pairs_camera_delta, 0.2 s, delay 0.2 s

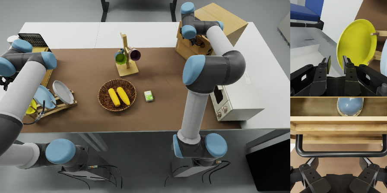R 313 -405 1153, 26 33 91, 59 69 -42, 83. L -737 -47 864, -60 65 47, 65 6 76, 26. Camera 1022, 1 -52 -85

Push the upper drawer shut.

R: position x=+11 y=-6 z=+6 rotation rx=-0.1 ry=+0.0 rz=-0.2 grip=+1 | L: position x=+0 y=+0 z=+0 rotation rx=+0.0 ry=+0.0 rz=-0.1 grip=+1
